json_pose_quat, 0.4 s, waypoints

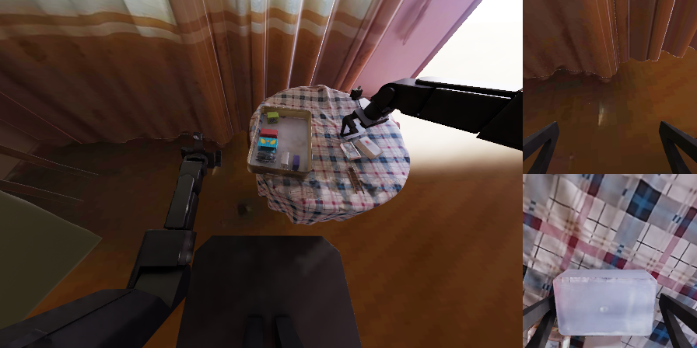R 644 -326 17, 19 8 -98, 41 -91 1, 98. L 616 265 -82, 86 8 -51, 1 -99 -14, 99. Base. Camera 219 28 418, 50 0 -87, 0 -100 0
{"right": {"position": [0.644, -0.326, 0.017], "rotation": [0.019, -0.973, -0.206, -0.100], "gripper": 0.098}, "left": {"position": [0.616, 0.265, -0.082], "rotation": [0.064, -0.868, 0.028, -0.492], "gripper": 0.099}, "base": [0.000, 0.000, 0.000]}

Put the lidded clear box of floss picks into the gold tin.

{"right": {"position": [0.646, -0.324, 0.018], "rotation": [0.019, -0.973, -0.206, -0.102], "gripper": 0.100}, "left": {"rotation": [0.064, -0.868, 0.028, -0.491]}}
